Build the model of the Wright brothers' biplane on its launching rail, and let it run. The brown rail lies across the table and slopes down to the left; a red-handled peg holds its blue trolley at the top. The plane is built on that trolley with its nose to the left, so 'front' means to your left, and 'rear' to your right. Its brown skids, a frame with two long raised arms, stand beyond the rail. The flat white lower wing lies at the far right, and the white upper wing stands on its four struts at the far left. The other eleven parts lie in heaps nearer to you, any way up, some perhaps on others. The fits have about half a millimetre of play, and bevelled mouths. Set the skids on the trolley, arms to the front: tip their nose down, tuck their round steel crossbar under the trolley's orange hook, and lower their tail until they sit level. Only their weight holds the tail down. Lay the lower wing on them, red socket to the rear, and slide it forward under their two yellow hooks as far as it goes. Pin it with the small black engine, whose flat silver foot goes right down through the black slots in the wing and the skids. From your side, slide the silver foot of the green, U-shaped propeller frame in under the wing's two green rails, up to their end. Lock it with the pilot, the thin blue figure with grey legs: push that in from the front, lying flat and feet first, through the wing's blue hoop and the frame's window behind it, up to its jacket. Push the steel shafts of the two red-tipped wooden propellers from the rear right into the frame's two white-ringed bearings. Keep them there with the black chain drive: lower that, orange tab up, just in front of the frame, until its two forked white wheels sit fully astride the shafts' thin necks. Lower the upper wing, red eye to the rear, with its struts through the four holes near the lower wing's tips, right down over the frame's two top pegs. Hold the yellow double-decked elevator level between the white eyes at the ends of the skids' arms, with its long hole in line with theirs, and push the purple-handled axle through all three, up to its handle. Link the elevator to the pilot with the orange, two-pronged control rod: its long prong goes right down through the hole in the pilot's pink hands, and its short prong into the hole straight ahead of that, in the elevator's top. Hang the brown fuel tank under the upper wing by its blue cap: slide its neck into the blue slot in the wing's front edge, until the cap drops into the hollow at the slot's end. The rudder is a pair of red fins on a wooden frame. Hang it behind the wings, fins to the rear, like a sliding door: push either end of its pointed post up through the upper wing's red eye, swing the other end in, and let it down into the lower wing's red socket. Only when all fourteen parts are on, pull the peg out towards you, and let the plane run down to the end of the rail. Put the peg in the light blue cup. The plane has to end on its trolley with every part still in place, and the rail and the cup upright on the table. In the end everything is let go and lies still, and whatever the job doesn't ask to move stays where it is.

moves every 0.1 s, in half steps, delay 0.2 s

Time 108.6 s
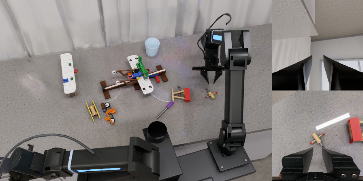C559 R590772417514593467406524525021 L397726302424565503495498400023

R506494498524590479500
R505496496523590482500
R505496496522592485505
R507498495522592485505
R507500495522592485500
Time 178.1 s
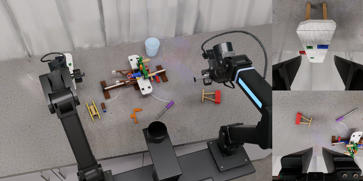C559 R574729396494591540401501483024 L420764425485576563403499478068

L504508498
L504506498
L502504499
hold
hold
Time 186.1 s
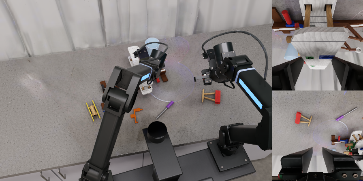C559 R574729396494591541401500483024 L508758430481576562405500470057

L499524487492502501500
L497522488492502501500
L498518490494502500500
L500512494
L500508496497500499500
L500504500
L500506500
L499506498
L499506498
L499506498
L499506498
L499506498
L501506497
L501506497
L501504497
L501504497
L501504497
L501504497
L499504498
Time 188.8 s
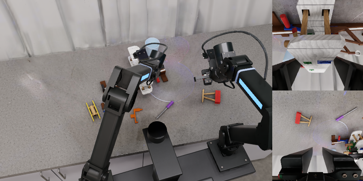C559 R574729396494591541401500483024 L507760430481578560405499470065

L506476493
L507464480
L505452464
L497446451498500501500
L447464444489498500489
L400484441481498501489
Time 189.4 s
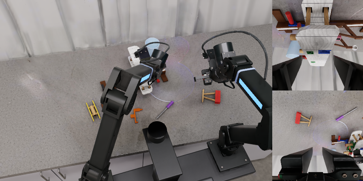C559 R574729396494591541401500483024 L509752424481577561404500471065

L372518442476498499480
L374536441475502497485
L389554440476504495481
L397560439477504492487
L408570438479504491493
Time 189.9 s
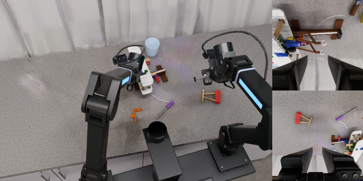C559 R574729396494591541401500483024 L484754411480586548405496468039

L417576439482506488500
L439580458487506488500
L458582476492504490500
L480570498496504495500
L492558512
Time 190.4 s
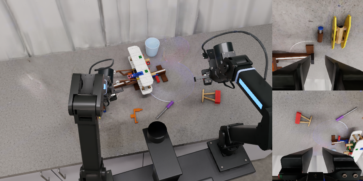C559 R574729396494591541401500483024 L463771397487593533405498468030

L500530515
L501508508
L502500504
hold
hold
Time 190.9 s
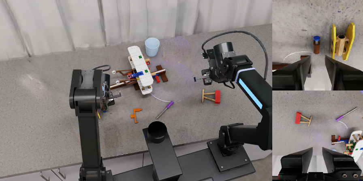C559 R574729396494591541401500483024 L461781397488594532405498470030

hold
hold
L502512504498500496500
L499522509
L497528510
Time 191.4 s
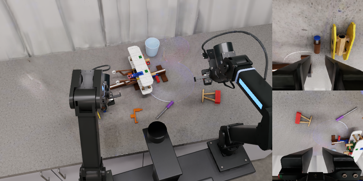C559 R574729396494591541401500483024 L461781398489594532405499470030

L497528510
L498526512
L497522510
L500512506
L501504502
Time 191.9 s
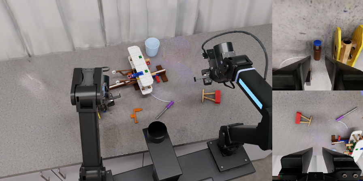C559 R574729396494591541401500483024 L461787400490594532405500470030

L501502502
hold
L500502500500500500471
L500500500500500500471
L500500500500500500485
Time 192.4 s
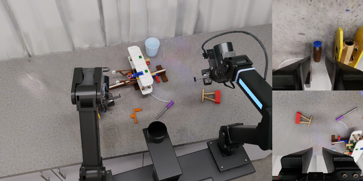C559 R574729396494591541401500483024 L460788400490594532405500470023

L500500500500500500486
L500500500500500500486
L500486500
L500472500
L500454500
L500446500
L501464497
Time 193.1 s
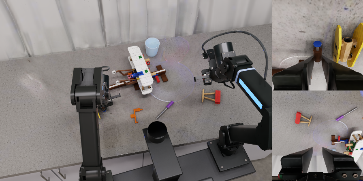C559 R574729396494591541401500483024 L460785400490594532405500470016

L501486497
L499496498
hold
L500496500
L500496500
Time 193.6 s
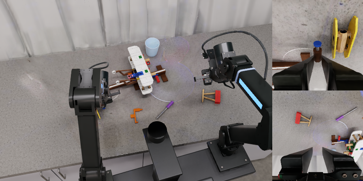C559 R574729396494591541401500483024 L460780400490594532405500470016

hold
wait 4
L509486505504490488490
L515472511510478477490
L527454519514462460490
L533448523516452448490
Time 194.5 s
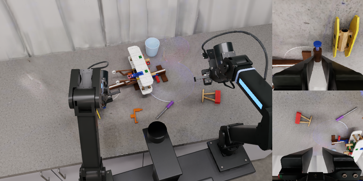C559 R574729396494591541401500483024 L461778401493594533406504467016

L541446526514446438490
L543448526511444433490
L544452527505444429490
L544454529502444426490
L543460530495448424490
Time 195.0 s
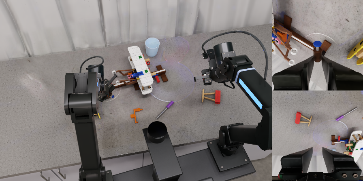C559 R574729396494591541401500483024 L470766407517588545437545437016

L542460533492450423490
L541470531485454422490
L540480529481458421490
L539494527474462420490
L537500528470466422490
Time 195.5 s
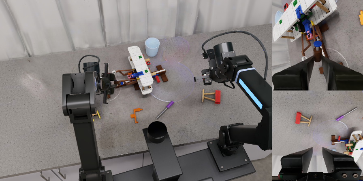C559 R574729396494591541401500483024 L479757413545572553500559419016

L542512524464472422490
L545522520462476423490
L553530519463482435490
L562532520465486447490
L564516519481494469490
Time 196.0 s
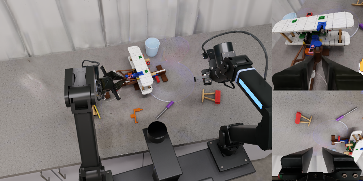C559 R574729396494591541401500483024 L489761419569551551547521414016

L560506514492498486490
L533498512
L511504506
L496508502
L496508502
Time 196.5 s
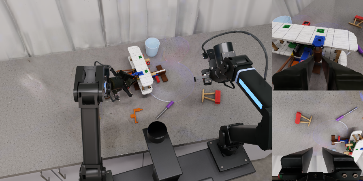C559 R574729396494591541401500483024 L501763422576544548552504415016

L498508501
L500508500
L500506500
hold
hold
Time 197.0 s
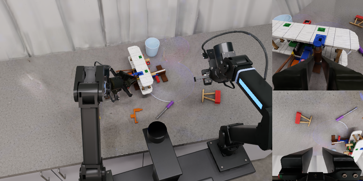C559 R574729396494591541401500483024 L500763422575544549553503415016

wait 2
L503502501
L508504503
L512502504
L517500504
L512498504
L512500502
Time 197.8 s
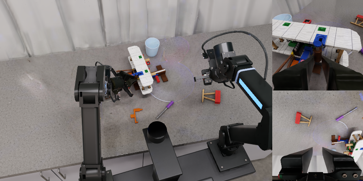C559 R574729396494591541401500483024 L502764423575544549553503415016

L512500502
L512500502
L512500504
L514500503
L512500504
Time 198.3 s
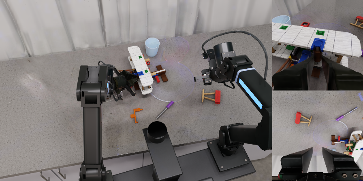C559 R574729396494591541401500483024 L504764424575544549553503415016

L510498503501502502490
L506500500
L506500498
hold
L502504499
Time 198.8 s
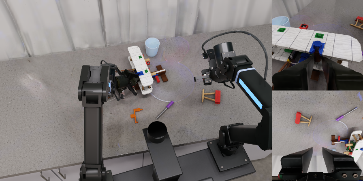C559 R574729396494591541401500483024 L506764424575544549553503415016

L501508497
L498512496
L497512497498500501490
L497508497
L498506496
L500506496
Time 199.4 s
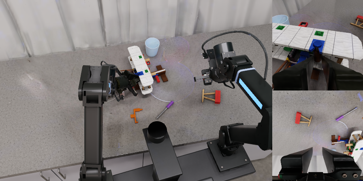C559 R574729396494591541401500483024 L506765424575545549553503415016

L498504496
L498504496
L500506496
L501504497
L501504497
L499504498
L499504498
L499504498
L499504498
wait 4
L499502498498500501514
L500502500498500501508
L500502500500500500505
L502488506
L502486506506500498500
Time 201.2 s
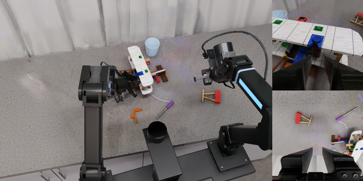C559 R574729396494591541401500483024 L505767423575547547553501415024

L502490504
L489484494
L476478484
L457468474503502503500
L443464467507502508500
